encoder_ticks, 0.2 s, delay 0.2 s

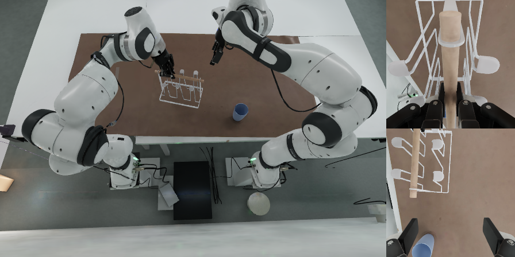R joints 20 -16 11 -111 15 106 -50, 401 -80 348, 1 27 -96, 99 -16 -4, 88. L joints -2 -26 -27 -128 -33 106 -91, 359 114 265, -8 -33 -94, 97 -24 0, 15. Camera -239 26 1065, 36 -1 -93, -1 -100 1
2272,1866,2171,786,2216,3250,1478,88,2023,1748,1739,594,1678,3260,1011,15

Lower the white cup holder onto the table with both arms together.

2309,1888,2178,733,2269,3344,1346,88,2038,1799,1661,644,1671,3338,829,0
